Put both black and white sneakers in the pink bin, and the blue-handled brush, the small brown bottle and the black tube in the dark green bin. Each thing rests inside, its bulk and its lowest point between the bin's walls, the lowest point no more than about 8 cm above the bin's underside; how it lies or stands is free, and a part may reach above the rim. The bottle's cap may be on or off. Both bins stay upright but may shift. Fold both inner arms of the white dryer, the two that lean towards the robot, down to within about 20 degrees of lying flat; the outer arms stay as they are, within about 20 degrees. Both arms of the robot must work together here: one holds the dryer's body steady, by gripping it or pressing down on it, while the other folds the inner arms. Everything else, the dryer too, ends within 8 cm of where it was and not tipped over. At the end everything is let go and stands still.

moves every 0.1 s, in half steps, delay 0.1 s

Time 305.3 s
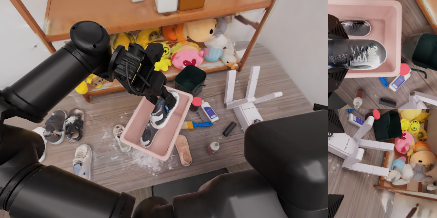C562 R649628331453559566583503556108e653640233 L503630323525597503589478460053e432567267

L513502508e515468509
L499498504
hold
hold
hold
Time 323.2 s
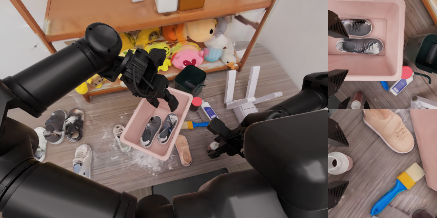C562 R560684296482597514562500578067e646602318 L503636323524597501590478462063e434560268

R502506498498500500460
R500502500500500500460
R500502500500500500460
R502502500500500500462
R502502500500500500462
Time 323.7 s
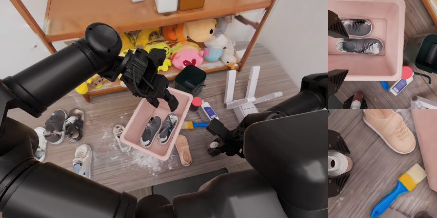C562 R559686295482597514562500579038e646603317 L503636323524597501590478462063e434560268

R502502500500500500462
hold
Re497492504
Re497494504
hold
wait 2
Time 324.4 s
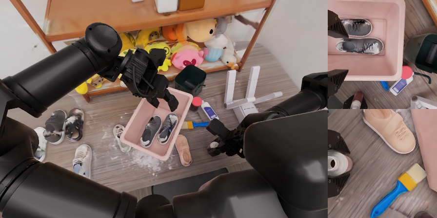C562 R559686295482597514562500579038e646601318 L503636323524597501590478462063e434560268

R500484500
R500466500
R494424511
R490394525
R475390561508498510490
R469400588510496514490
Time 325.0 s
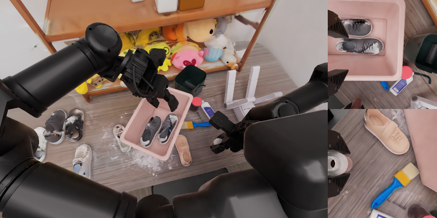C562 R559672297483598512562501579038e646593319 L503636323524597501590478462063e434560268

R468410602510496514490
R467414610510498514490
R466422612510498514490
R466428614510498514490
R467440618507498509490
